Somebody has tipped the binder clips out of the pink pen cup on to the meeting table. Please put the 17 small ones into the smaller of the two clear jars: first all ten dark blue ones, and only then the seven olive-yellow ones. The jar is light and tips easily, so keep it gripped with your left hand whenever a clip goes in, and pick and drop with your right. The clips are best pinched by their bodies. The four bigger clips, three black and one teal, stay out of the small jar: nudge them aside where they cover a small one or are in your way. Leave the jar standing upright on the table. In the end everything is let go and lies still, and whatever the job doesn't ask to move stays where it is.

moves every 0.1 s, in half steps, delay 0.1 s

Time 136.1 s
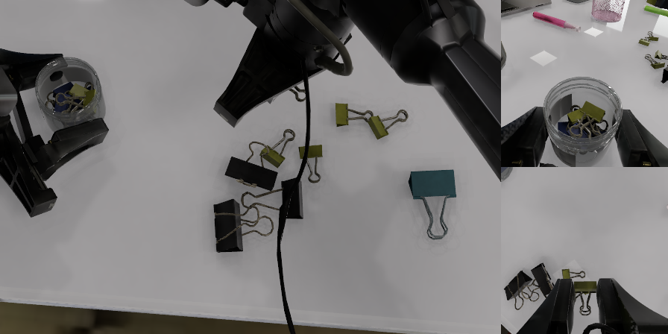C571 R512698335486599509560501580017 L478715336578544544550499413049

R327482510549418539500
R340492512540440530500
R355500514531460522500
R380508515519482514500
R401510516513490513500
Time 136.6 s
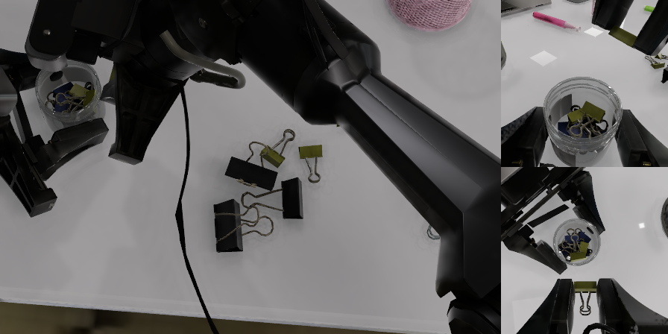C571 R483697333462591517520490597017 L478715336578544544550499413049

R437502518510498511500
R465494518509500508500
R481484519509502508500
R487482520509502508500
R489482521509504508514
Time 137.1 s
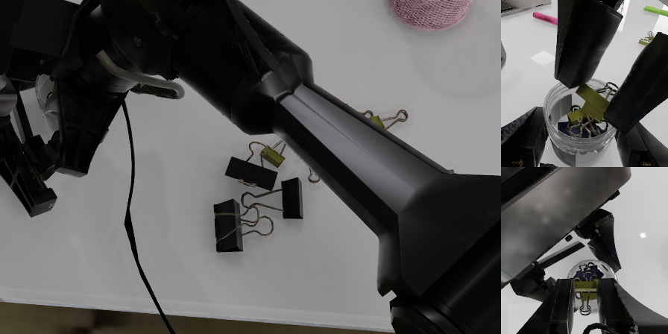C571 R472701331459590516514489598017 L478715336578544544550499413049

R490482520509504508514
R491486518507502507509
R494490513507502504500
R497494508
R500496504
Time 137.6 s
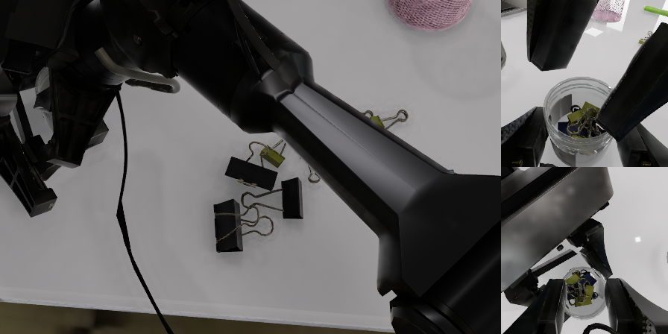C571 R470699333457588520516486598030 L478715336578544544550499413049

hold
hold
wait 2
R533494499498498496500
R567488499496496491500
R614492498494494482500
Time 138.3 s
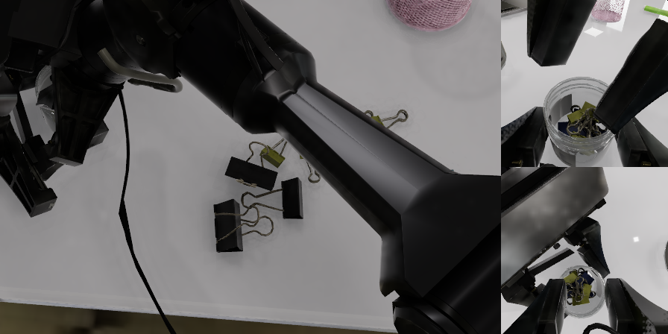C571 R472699334458588520516485598030 L478715336578544544550499413049

R646496496491492476500
R661514494485488463500
R663530490482482453500
R667542485478480449500
R670548483475480445500
